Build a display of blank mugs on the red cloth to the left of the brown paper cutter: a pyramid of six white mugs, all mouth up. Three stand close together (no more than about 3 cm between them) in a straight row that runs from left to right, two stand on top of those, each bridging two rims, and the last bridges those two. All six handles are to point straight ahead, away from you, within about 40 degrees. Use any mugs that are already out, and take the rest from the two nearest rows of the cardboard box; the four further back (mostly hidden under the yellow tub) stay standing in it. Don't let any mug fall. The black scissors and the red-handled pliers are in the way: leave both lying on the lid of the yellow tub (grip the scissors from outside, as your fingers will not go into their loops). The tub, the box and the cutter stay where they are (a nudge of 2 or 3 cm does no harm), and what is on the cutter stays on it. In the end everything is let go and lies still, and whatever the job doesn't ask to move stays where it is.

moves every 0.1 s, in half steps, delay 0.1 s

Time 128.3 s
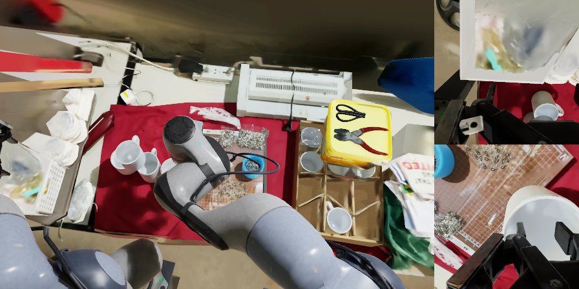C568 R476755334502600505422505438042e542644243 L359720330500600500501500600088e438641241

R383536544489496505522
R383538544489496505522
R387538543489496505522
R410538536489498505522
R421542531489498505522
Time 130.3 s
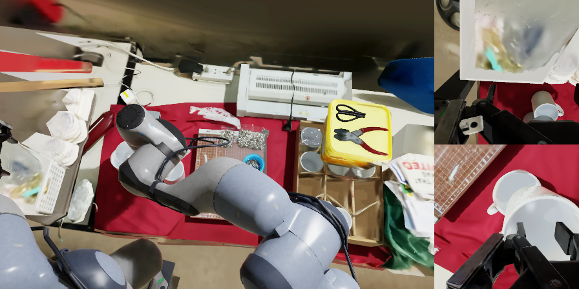C568 R451763343502600503425504433042e532656265 L359720330500600500501500600088e438641241

R476538512493502506522
R478538509493502506522
R482534504493502504522
R489528498494502501522
R493516496496502501522
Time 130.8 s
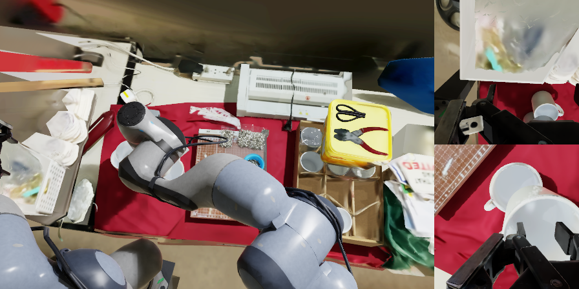C568 R448766345500600501425501434042e531658268 L359720330500600500501500600088e438641241

R497502495498500500522
R504500491500500500522
R506500490500500498522
R506500490500500498522
R506500490500500498522
R508500492500500498522
R508500492500500498522
R509500494500500498522
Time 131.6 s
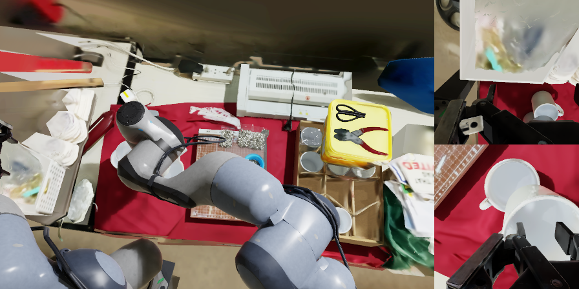C568 R447767345500600500425500434042e531660269 L359720330500600500501500600088e438641241

R509500494500500498522
R509500494500500498522
R509500494500500498522
R509500494500500498522
R509500494500500498522
R507500494500500500522
R505500497500500500522
R506500499500500500522
R504500501500500500522
R502500501500500500473
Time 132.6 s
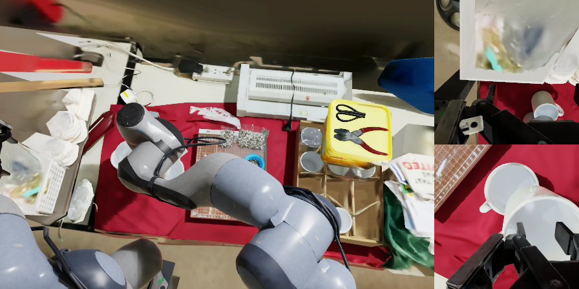C568 R448767344500600500425500434042e531659269 L359720330500600500501500600088e438641241

R503500503500500500473
R501500504500500500473
hold
R501500504500500502481
R497496505
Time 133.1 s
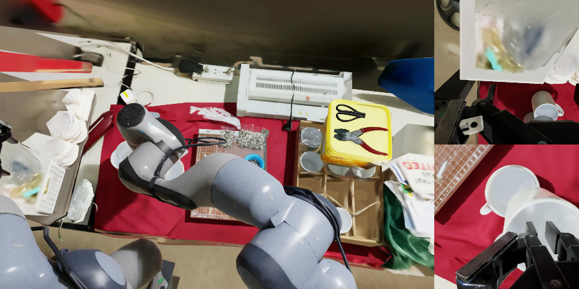C568 R448768343501600500425500434017e531659269 L359720330500600500501500600088e438641241

R495496505
R500500500500500500500
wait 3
R500478500
R500454500
R504426499
R505406497
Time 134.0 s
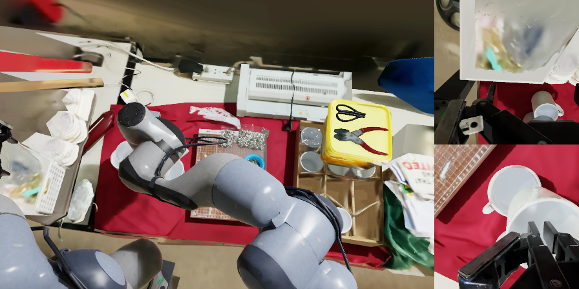C568 R449766344501600500424501435015e532658267 L359720330500600500501500600088e438641241

R528416489
R549436480
R572466475495496503500
R589490467495494503500
R594500463497494503500
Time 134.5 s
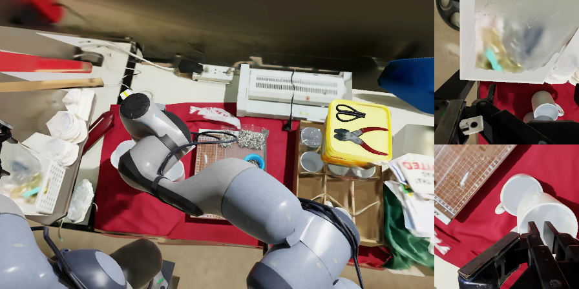C568 R456753343502600500423502436015e536652260 L359720330500600500501500600088e438641241

R592502462499494504500
R588502463501494504500
R585502461501494504500
R586502463503494505500
R585502468503494505500
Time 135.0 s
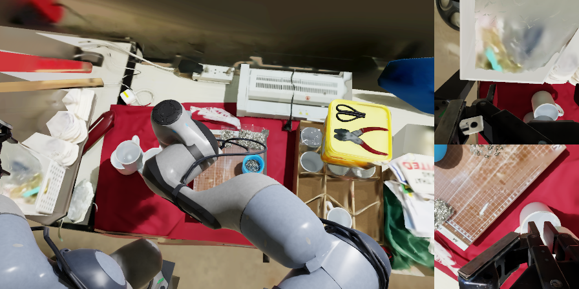C568 R474755337502600498424501435015e542646249 L359720330500600500501500600088e438641241

R587502469503494505500
R588502471503494505500
R586502471503494505500
R584500472503494505500
R582500472505494505500
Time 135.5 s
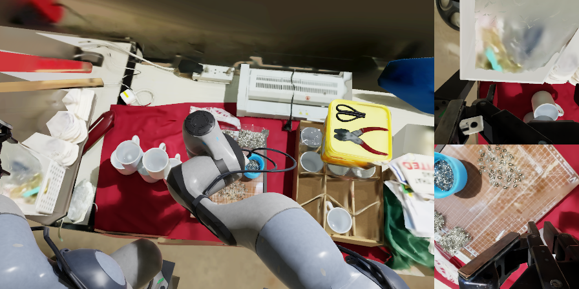C568 R492757331502600498425500434015e545642237 L359720330500600500501500600088e438641241

R580500473505494505500
R580498473505494505500
R580498475505494505500
R581498477505494505500
R581498477505494505500
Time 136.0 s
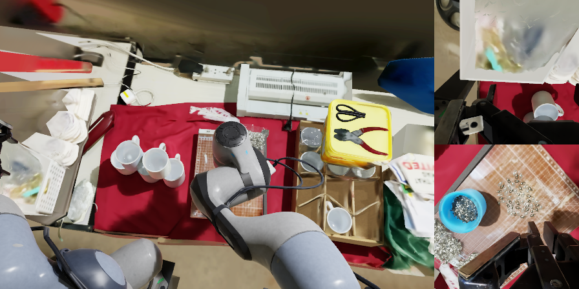C568 R509759325502600498425500434015e548640227 L359720330500600500501500600088e438641241

R581498477505494505500
R579498477505494505500
R579496477505492505500
R579496479505492505500
R579496479505492505500
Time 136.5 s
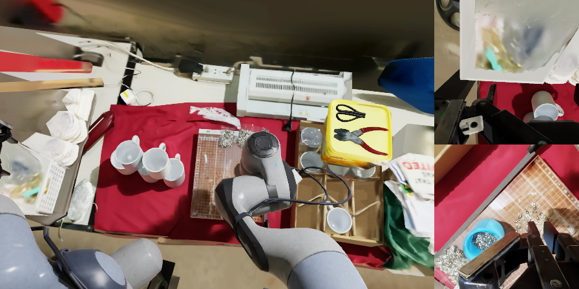C568 R529761319502600497426500433015e550640218 L359720330500600500501500600088e438641241

R580496481505494505500
R580496481505494505500
R580496481507494504500
R580496483507492503500
R582496483507492503500
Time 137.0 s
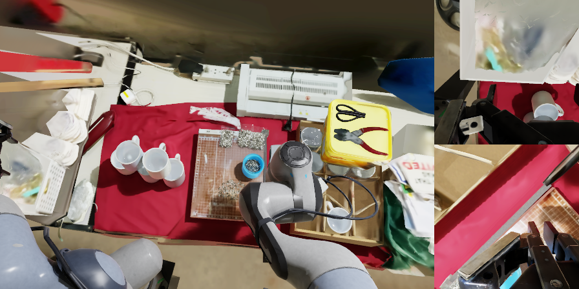C568 R543763314501600497426498433015e551640212 L359720330500600500501500600088e438641241

R587496484506492501500
R589496485508492500500
R593496486508492498500
R595496484507490496500
R595496484507490496500
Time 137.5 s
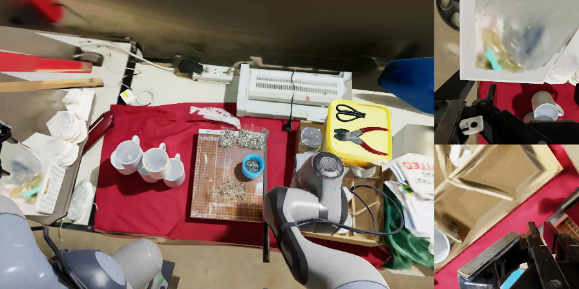C568 R559765308499600497426497433015e552641207 L359720330500600500501500600088e438641241

R595494486505490497500
R595494486505492497500
R597494485505492497500
R598496487507492496500
R597496485507492496500
